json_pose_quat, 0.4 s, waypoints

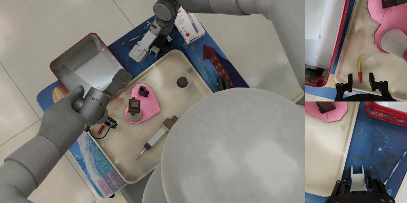R 402 -150 29, -8 25 -97, 94 34 0, 33. L 303 119 55, 0 0 -100, -92 -39 0, 35. Camera 107 74 1241, 13 -9 -99, -59 -81 0
{"right": {"position": [0.402, -0.150, 0.029], "rotation": [0.106, -0.571, -0.810, -0.077], "gripper": 0.033}, "left": {"position": [0.303, 0.119, 0.055], "rotation": [0.002, -0.835, 0.550, -0.001], "gripper": 0.035}}

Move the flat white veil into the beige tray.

{"right": {"position": [0.401, -0.148, 0.028], "rotation": [0.107, -0.568, -0.812, -0.077], "gripper": 0.021}}
